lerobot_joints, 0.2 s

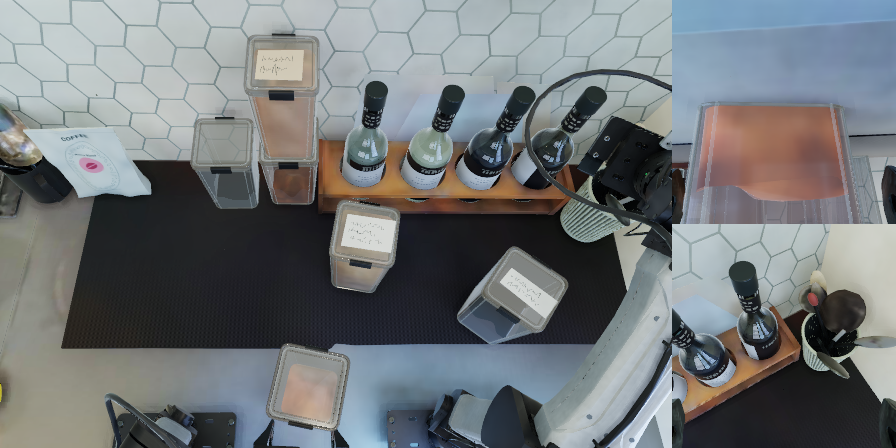R joints -30 84 120 -76 0 0, 297 -401 423, 66 -38 -64, -50 -87 0, 98. L joints -119 103 51 -65 -41 54, 5 15 47, 74 -2 -68, 5 100 2, 98. Camera 5 -6 881, 41 -4 -91, -1 -100 4
{"right_j1.pos": -30.0, "right_j2.pos": 84.5, "right_j3.pos": 119.8, "right_j4.pos": -75.6, "right_j5.pos": 0.1, "right_j6.pos": 0.0, "right_grip.pos": 100, "left_j1.pos": -119.4, "left_j2.pos": 102.9, "left_j3.pos": 50.6, "left_j4.pos": -64.7, "left_j5.pos": -40.7, "left_j6.pos": 53.6, "left_grip.pos": 100}

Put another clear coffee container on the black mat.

{"right_j1.pos": -30.0, "right_j2.pos": 84.5, "right_j3.pos": 119.8, "right_j4.pos": -75.6, "right_j5.pos": 0.1, "right_j6.pos": 0.0, "right_grip.pos": 100, "left_j1.pos": -117.5, "left_j2.pos": 100.7, "left_j3.pos": 47.9, "left_j4.pos": -60.1, "left_j5.pos": -42.3, "left_j6.pos": 58.3, "left_grip.pos": 100}
